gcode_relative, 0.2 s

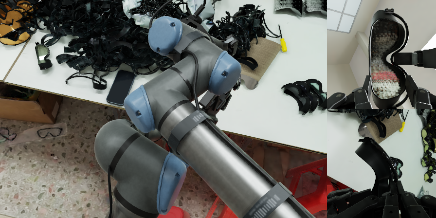R 593 -193 357, 40 -59 -70, 39 -58 71, 3. L 554 -198 309, 63 -43 65, -38 56 74, 49. Camera 74 -30 997, 48 2 -88, 6 -100 1

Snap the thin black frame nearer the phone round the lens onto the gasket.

T1 G91 G1 X3.0 Y-4.8 Z6.8 A-0.7 B-0.3 C0.1 S0.0
T2 G91 G1 X-0.5 Y-1.0 Z1.8 A-0.9 B-0.7 C0.0 S9.8
